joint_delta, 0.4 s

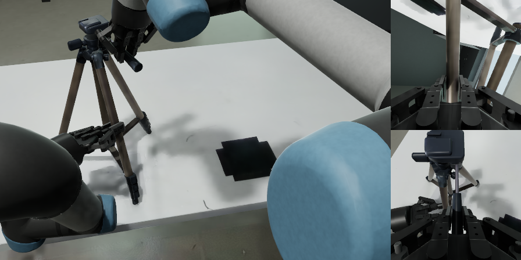R joints -164 -65 63 -114 -86 -9, 693 113 377, 38 19 -91, 44 -90 0, 16. L joints -183 -43 102 -229 -137 167, 692 160 191, 62 -78 -11, 71 62 -35, 19. Camera -65 107 804, 75 -13 -64, -17 -99 0

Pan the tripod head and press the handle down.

R548505489508416679484 L500500500500500500481
